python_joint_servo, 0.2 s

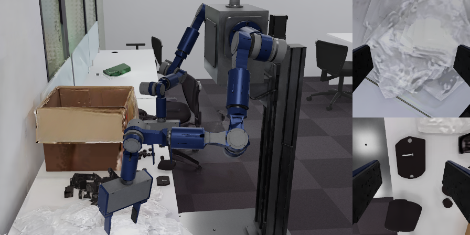R joints -61 104 31 -66 21 87 -27, 343 25 96, 0 11 -99, 100 -7 -1, 65. L joints -102 -54 104 -87 -49 80 50, 508 509 127, 15 -22 -96, -85 -53 -1, 86. Torso joints 646. Base. Camera 461 1603 867, -10 -93 -34, -99 11 0
right.servo_j([-1.057, 1.816, 0.549, -1.144, 0.371, 1.524, -0.474])
right.gripper.move(0.065)
left.servo_j([-1.774, -0.948, 1.812, -1.514, -0.848, 1.402, 0.868])
left.gripper.move(0.086)
torso.move(0.646)
base.move(0.000, 0.000, 0.000)

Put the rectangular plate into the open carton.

right.servo_j([-1.075, 1.821, 0.532, -1.120, 0.360, 1.498, -0.501])
